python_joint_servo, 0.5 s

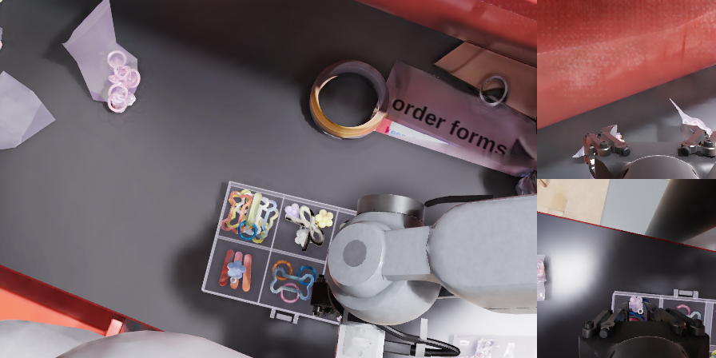R joints 30 67 -109 123 -20 -3 -52, 201 -80 20, -7 -2 -100, -24 97 0, 21. L joints 97 -67 -89 -116 -5 29 72, 300 454 204, 75 -29 -59, -40 -92 -5, 89. Camera 118 -14 1052, 19 7 -98, 36 -93 0
right.servo_j([0.528, 1.169, -1.895, 2.142, -0.352, -0.059, -0.899])
right.gripper.move(0.021)
left.servo_j([1.688, -1.164, -1.549, -2.024, -0.085, 0.502, 1.252])
left.gripper.move(0.089)

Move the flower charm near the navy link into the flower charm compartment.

right.servo_j([0.571, 1.153, -1.876, 2.180, -0.322, -0.049, -0.919])
right.gripper.move(0.013)
